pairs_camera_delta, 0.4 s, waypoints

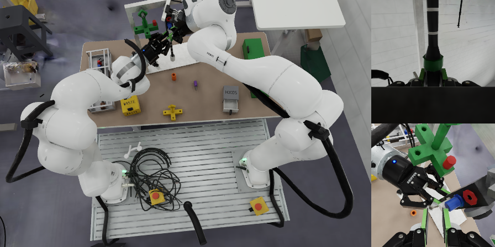R -55 -399 933, -54 -9 84, 26 -96 6, 25. L -79 -430 1030, 74 -67 2, -65 -71 26, 26. Camera 1127, -1 -34 -94

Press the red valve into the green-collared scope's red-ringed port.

R: position x=-3 y=+1 z=-1 rotation rx=-24.4 ry=-4.2 rz=+38.1 grip=+1 | L: position x=+0 y=+0 z=+0 rotation rx=+0.0 ry=-0.1 rz=+0.0 grip=-26
